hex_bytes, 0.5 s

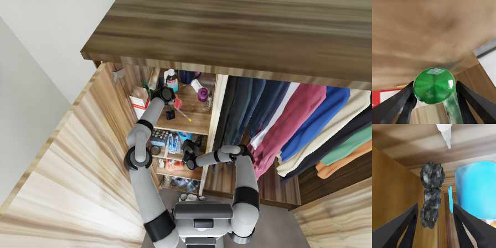R 39 1164 588, 35 66 67, -88 -2 47, 50. L -162 835 673, -52 77 38, -80 -27 -53, 58. Camera 860, -1 84 54, 100 2 0

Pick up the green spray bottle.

8007F97B57F98087FF6BE7FD8068088008008005B2
